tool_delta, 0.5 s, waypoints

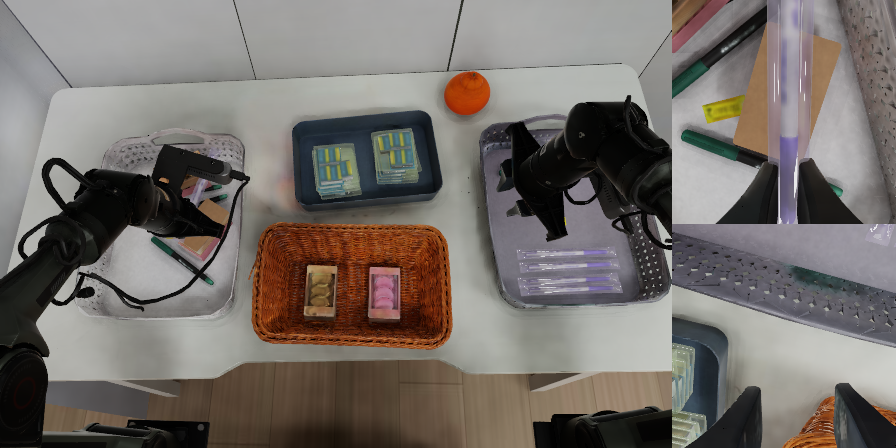R 220 693 336, -17 98 12, 25 16 -95, 31. L -278 727 327, -1 96 28, 95 10 -30, 8. Camera 864, -5 92 40, 100 6 0

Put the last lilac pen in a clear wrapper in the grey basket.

R416456483512495492501 L535601494495500549492
